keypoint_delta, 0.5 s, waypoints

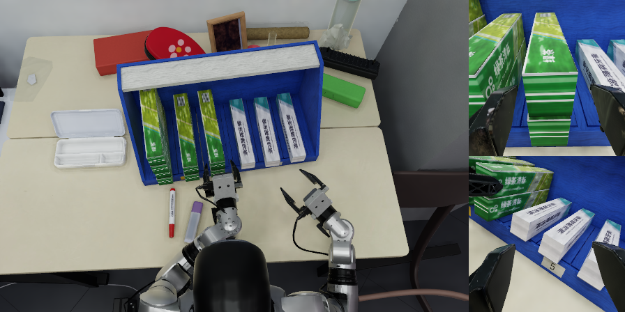R 163 910 331, -65 7 76, 71 -30 63, 63. L -25 918 378, -17 12 98, 98 1 17, 60. Camera 1035, 1 91 40, 100 -1 0

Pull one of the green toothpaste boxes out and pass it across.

R463519488508494513491456489 L491504533460500494531501505
